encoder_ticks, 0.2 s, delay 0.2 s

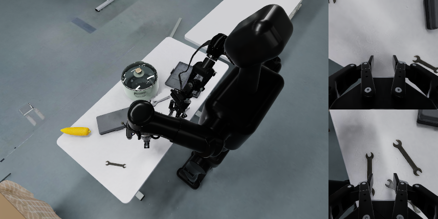R joints 83 -3 -24 91 -80 14 -14, 284 69 71, 15 51 -85, 96 -28 1, 42. L joints -107 30 64 -105 -22 3 14, 294 275 86, 11 -3 -99, 69 -72 10, 43. Camera -53 507 1113, 34 -37 -86, -75 -66 -1
2992,2017,1778,3088,1139,2213,1885,42,834,2394,2781,850,1800,2082,2210,43

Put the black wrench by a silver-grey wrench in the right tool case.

2970,2033,1784,3073,1112,2224,1895,42,823,2427,2828,870,1891,2040,2182,44
